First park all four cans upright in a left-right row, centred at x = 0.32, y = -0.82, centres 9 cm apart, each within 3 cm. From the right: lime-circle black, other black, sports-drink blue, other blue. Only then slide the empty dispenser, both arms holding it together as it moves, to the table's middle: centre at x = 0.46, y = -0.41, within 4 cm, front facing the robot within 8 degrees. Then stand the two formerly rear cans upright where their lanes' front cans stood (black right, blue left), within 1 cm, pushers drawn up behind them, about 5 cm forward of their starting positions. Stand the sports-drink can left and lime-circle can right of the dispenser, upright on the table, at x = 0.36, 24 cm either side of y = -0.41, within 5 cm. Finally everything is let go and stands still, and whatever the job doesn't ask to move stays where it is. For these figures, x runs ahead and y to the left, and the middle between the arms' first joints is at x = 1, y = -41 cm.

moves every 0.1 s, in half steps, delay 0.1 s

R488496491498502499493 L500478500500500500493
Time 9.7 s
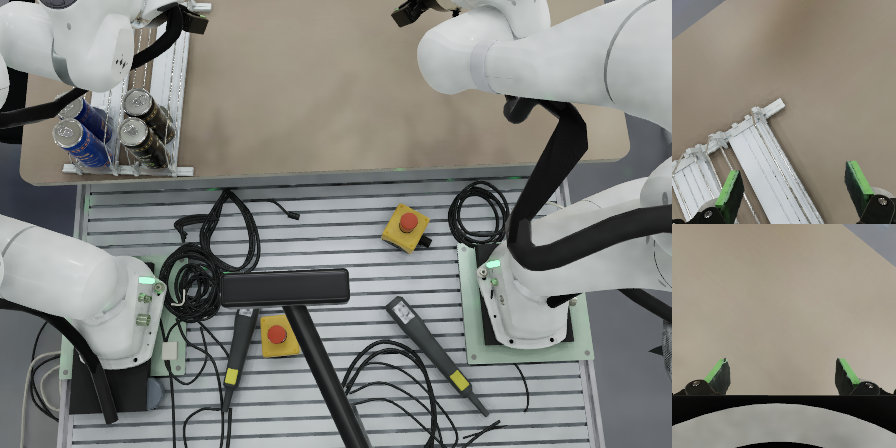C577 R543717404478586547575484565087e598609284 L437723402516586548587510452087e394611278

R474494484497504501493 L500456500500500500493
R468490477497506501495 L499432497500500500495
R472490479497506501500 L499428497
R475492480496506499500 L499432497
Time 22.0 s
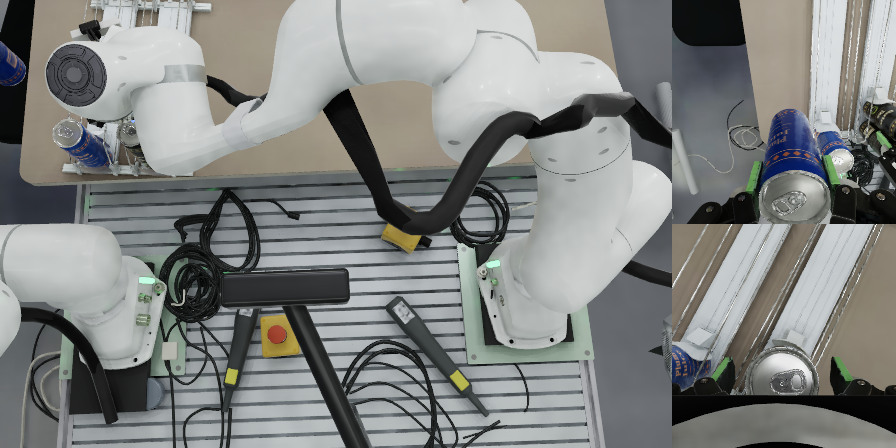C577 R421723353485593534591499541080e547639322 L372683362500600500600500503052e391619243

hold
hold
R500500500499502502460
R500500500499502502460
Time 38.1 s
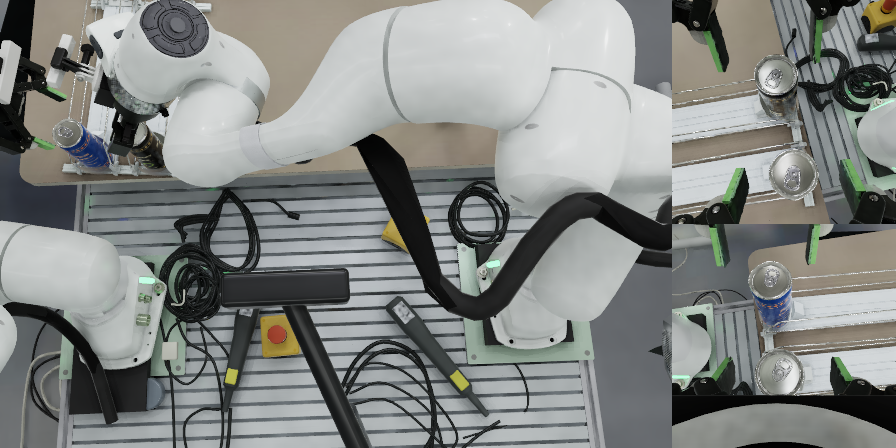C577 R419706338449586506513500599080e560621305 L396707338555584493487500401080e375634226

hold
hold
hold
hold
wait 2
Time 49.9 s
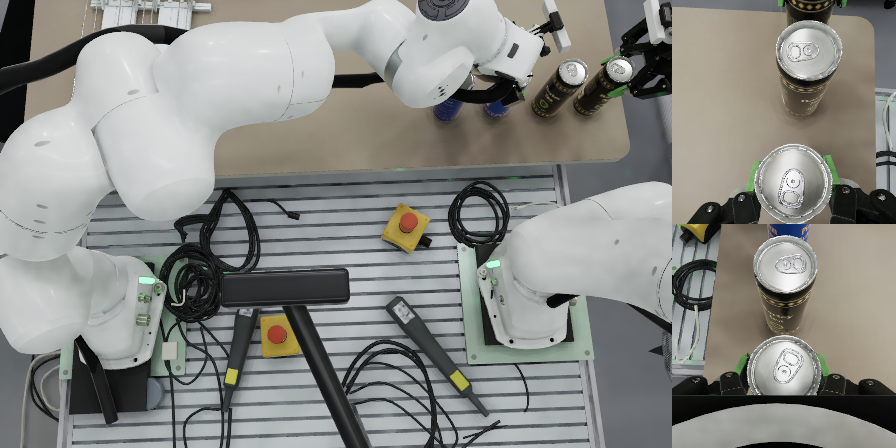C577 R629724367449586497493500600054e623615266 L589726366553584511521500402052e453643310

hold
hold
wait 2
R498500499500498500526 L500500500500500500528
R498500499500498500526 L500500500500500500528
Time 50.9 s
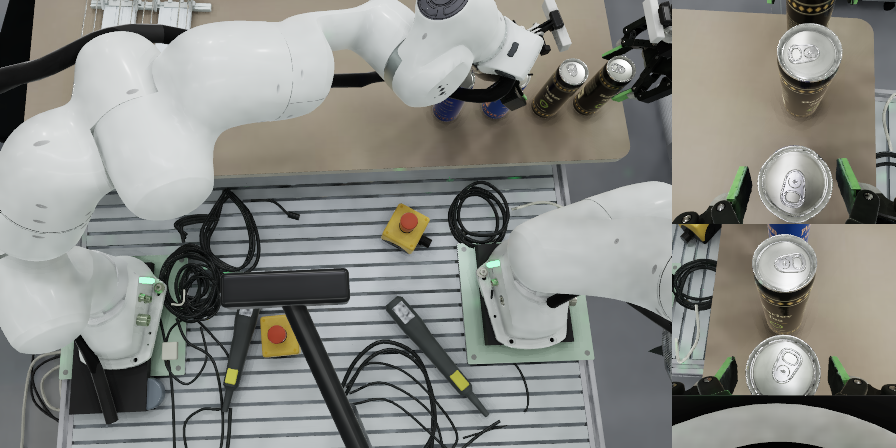C577 R629723367448586496493500600080e623616265 L589725366554584511521500402081e452642309

R496422500 L489428500
R491408497 L478420501
R466430500498504499500 L454450502499492504500
R447462504498508499500 L437484502495486502500
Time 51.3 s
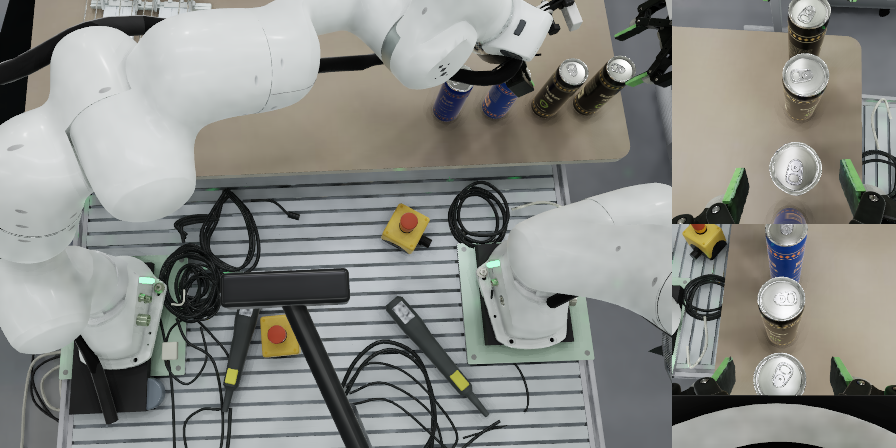C577 R626707367448585497494500600080e623617260 L585710366554584511522498403079e447636307

R433494509501508498500 L426510505495484502500
R433500509503508499500 L428506503496486500500
R433500507500510500500 L427504501497488501500
R433500507500510500500 L429504502496488500500
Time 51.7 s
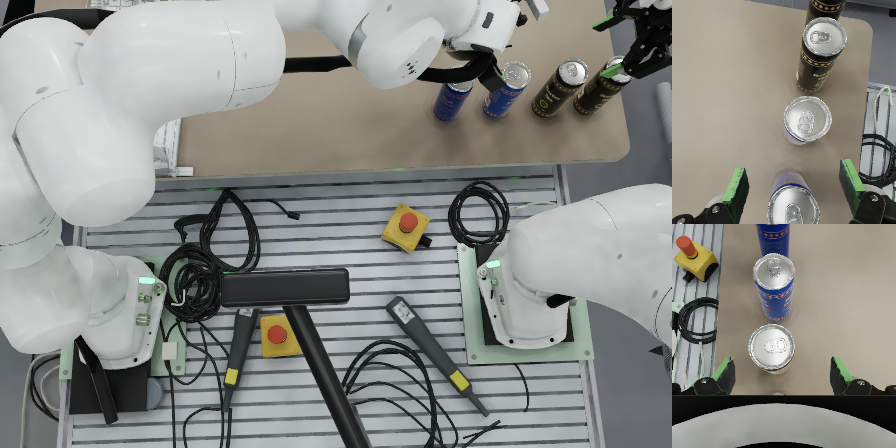C577 R612706369448585500500501600080e622619255 L570711367551585513532496405079e439627304

R432498511501508498500 L427508503496488500500
R430498510501508498500 L428504505496488500500
R433500509500510500500 L428504503496486500500
R433500509502510501500 L429504502496486500500
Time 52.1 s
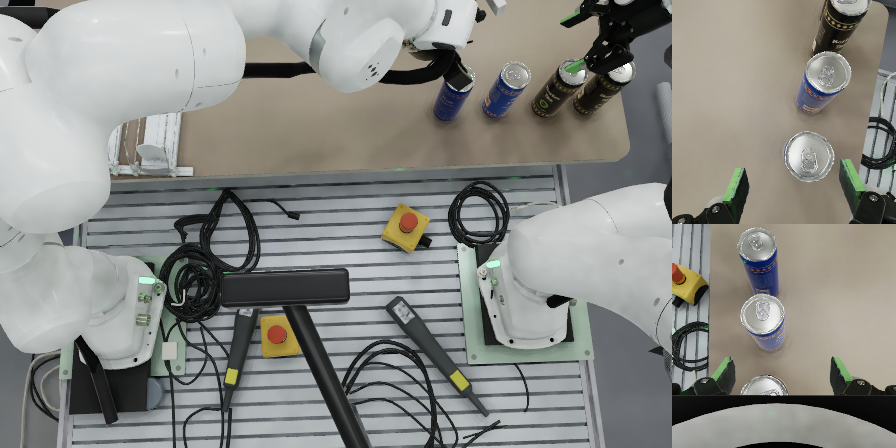C577 R598706372448586502506501600080e621620253 L555712368550586515541492409079e430621301

R433500509502510501500 L428506503496488500500
R431498509501508498500 L428504503496488500500
R430500510501508498500 L428504503496488500500
R432498511500510500500 L431504502496488500500
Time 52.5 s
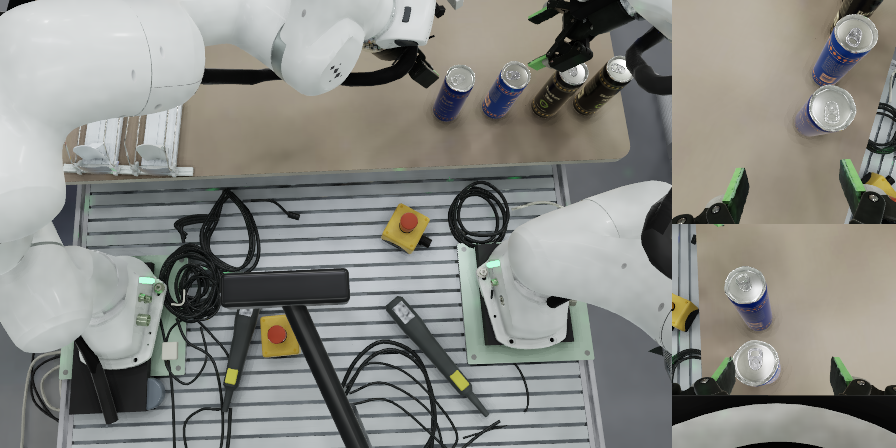C577 R584706374449586506512500599080e621620253 L541713369548586516549489413079e421617297

R433500509500510500500 L429506502496488500500
R433500509500508500500 L428504503496488500500
R433500509500508500500 L428504503496488500500
R434502512500508500500 L428504503496486500500
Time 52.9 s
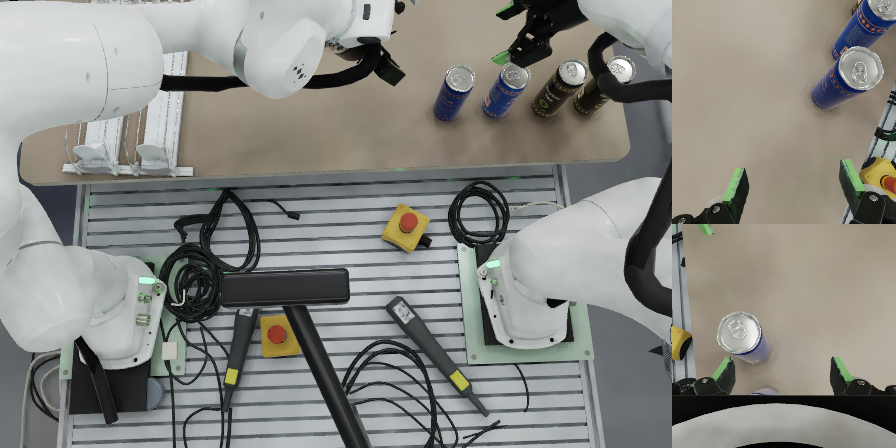C577 R570706376449585509518501598080e621619255 L526713370546587517556486418079e412614293

R433502509501508498500 L430504504496486500500
R431504507501508498500 L431504502496488500500
R432504505500510500500 L428504503496488500500
R432504505500510500500 L429506502496488500500
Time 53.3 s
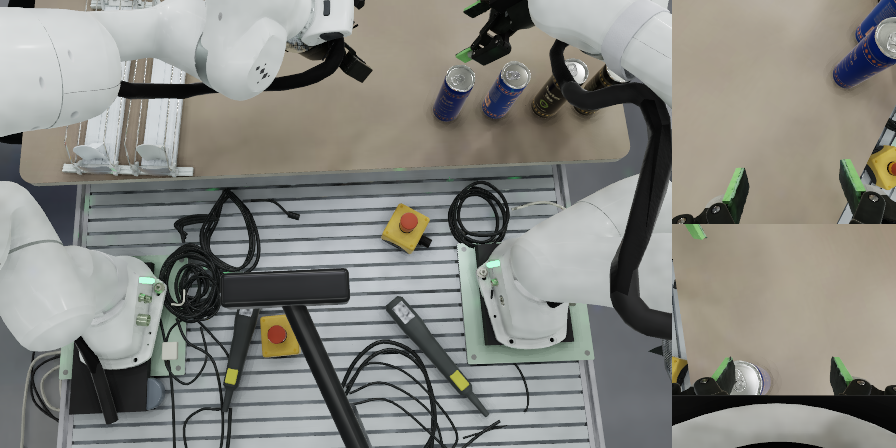C577 R556706377450586512524501597080e620617259 L512714371544588518563484424079e404612289

R430504504500510500500 L429504502496488500500
R431506502498512499500 L429504502496488500500
R434504501495518502500 L428504503496488500500
R432506500490522503500 L429504502496488500500
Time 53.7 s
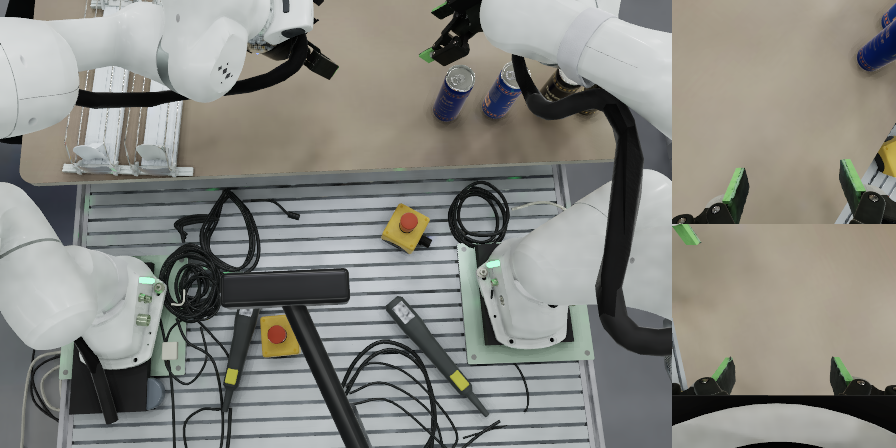C577 R542708378450586515533503594080e617614264 L497715372542588519570482431079e396611284

R430506498490522503500 L429504502495488502500
R430508498491522501500 L429504502495488502500
R433506497491522501500 L428504503495488502500
R431508496491520501500 L429504502496488500500
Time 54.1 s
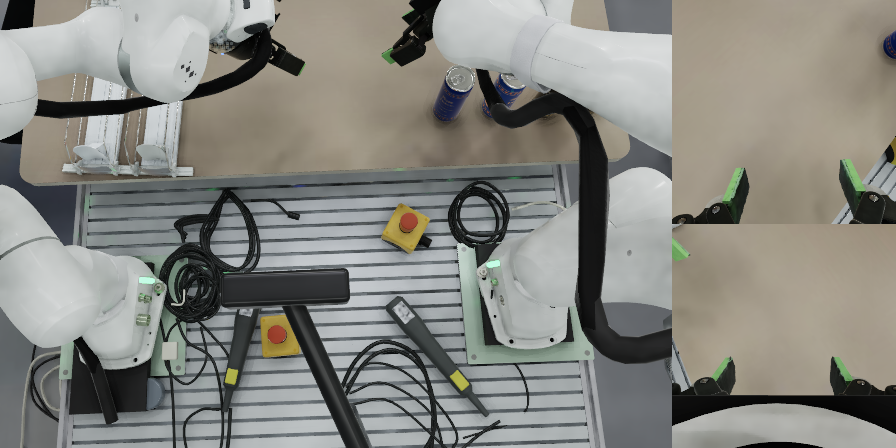C577 R528709377452586516548511587080e611612270 L482716372540589519576480438080e388611279

R431508496492520504500 L429504502496488500500
R432510494492520504500 L429504502494488500500
R433508492493520502500 L428504503493488502500
R432508494491520501500 L428504503495488502500
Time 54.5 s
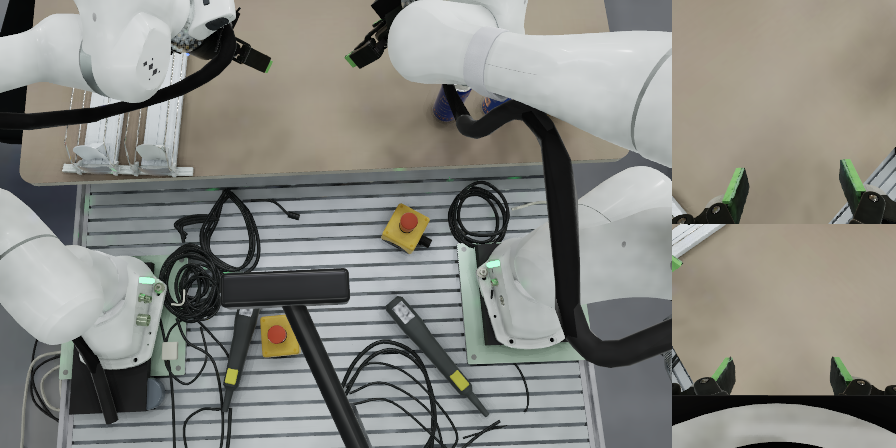C577 R514711375452586518560517578080e604610276 L468717373539590519581477446080e382612273

R431508496491520501500 L429504502495488502500
R436510495493520502500 L430506500496488500500
R434508495493520502500 L428504503496488500500
R434510493493520502500 L429504502495488502500
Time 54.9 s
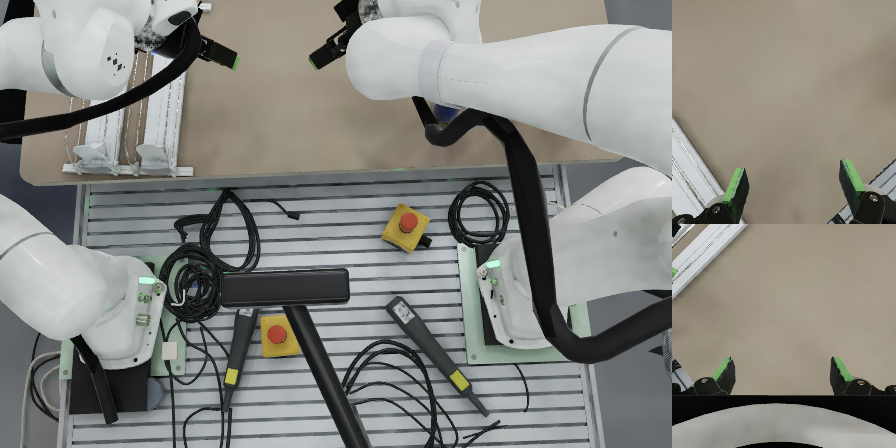C577 R499713373453586519570523567080e597609282 L453718374536591520585476454080e378613266

R433508497491520501500 L429504502495488502500
R433508497491520501500 L431504502496488500500
R434508495491520501500 L429506502496488500500
R434510495493520502500 L429504502495488502500
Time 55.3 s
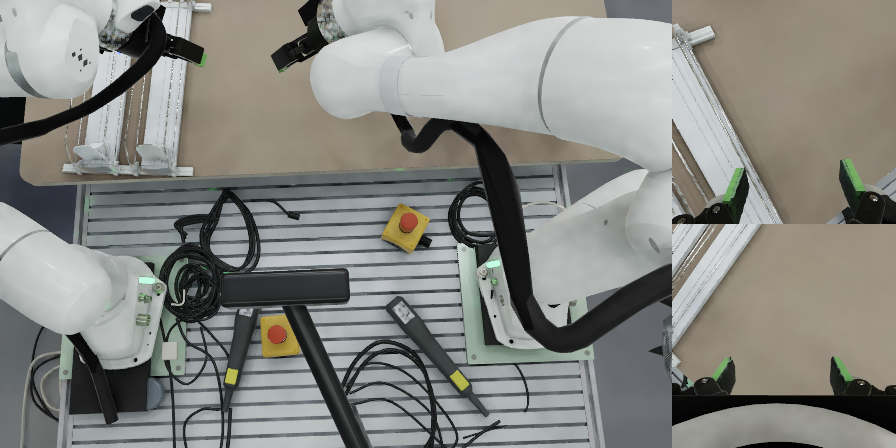C577 R486715372455587520579529554080e589610288 L438719375534592520589475463080e377615260

R432510494493520502500 L428504503495488502500
R432508494493520502500 L429504502494488500500
R433508497493520502500 L429506502494490500500
R434508495493520502500 L429504502495490502500
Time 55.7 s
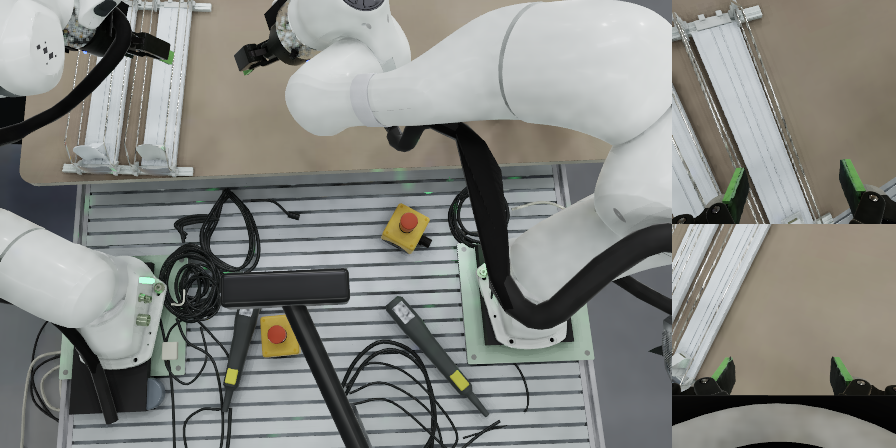C577 R472717370456587521585533540080e583611296 L424720376532593519592474472080e377616256

R432510494491520501500 L428504503495488502500
R432508494491520501500 L428504503495488502500
R431508496491520501500 L429502502494488500500
R432508494493520502500 L431502502494488500500
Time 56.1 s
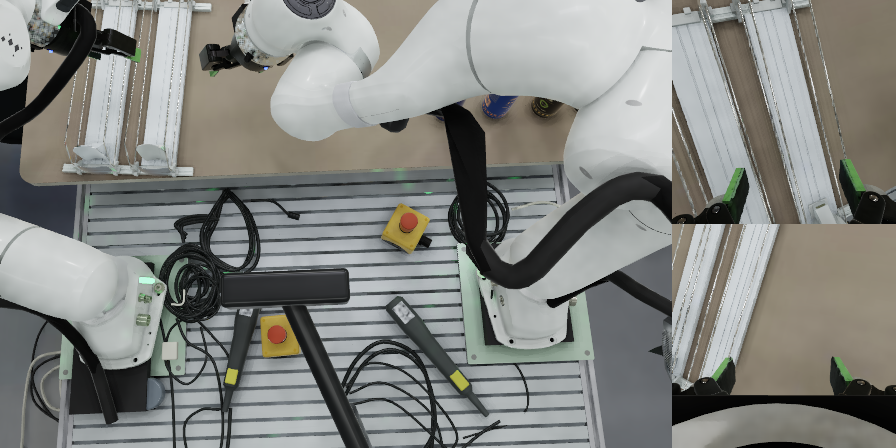C577 R458719369458588521590537524080e577615306 L409720376530594519595474482080e378616254

R432508494493520502500 L428504503495490502500
R436508495493520502500 L432506505495490502500
R460504498496512500500 L459504502496494500500
R468502499497510501500 L465502502496494500500
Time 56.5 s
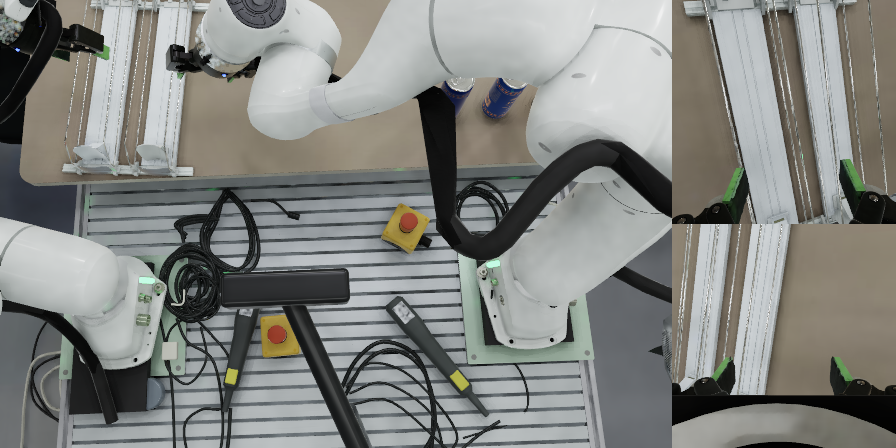C577 R446721367460589521591539511080e570619313 L396721377528594518596473489080e380616255

R468500499497510501500 L463504501497494501500
R459504496496510500500 L456504503497494501500
R468504499496508500500 L470502502497496501500
R480500503498506499500 L478502502497496501500
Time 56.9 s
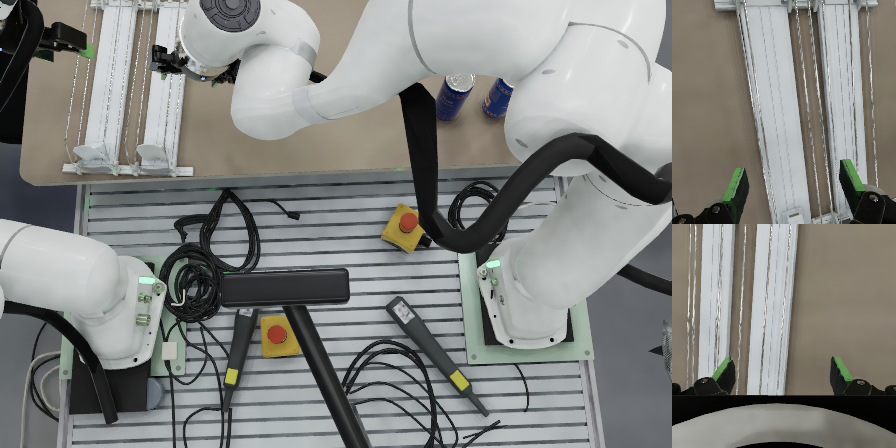C577 R439722367460589521592540503080e566622315 L390721377527594518596473493080e380616255

R484500498500506500500 L478504501
R482500498500506500500 L479504499497496501500
R485502499499504502500 L483502500
R485500501497504501500 L485500501497496501500
